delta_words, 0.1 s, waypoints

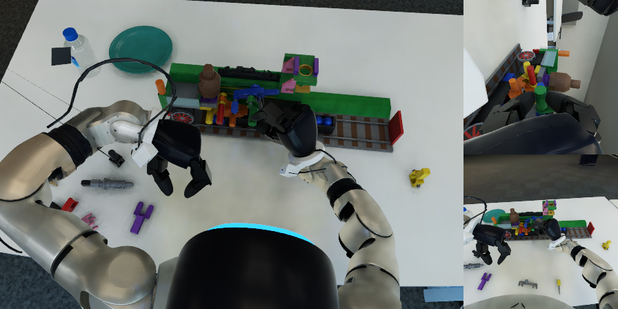R 49 575 366, -82 24 51, -22 -97 9, 14, tips -14 70 130, -14 91 128, -51 38 63. L -91 549 201, -8 84 -53, 99 0 -14, 20, tips 4 65 126, 5 93 131, 43 37 57. Camera 699, 0 90 44, 100 0 0

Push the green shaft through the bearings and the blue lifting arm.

R right 1 away 5 cw 1 tipleft 1 close 14t500500500i500501500 L right 0 tipaway 0 open 6t500500500i500500500
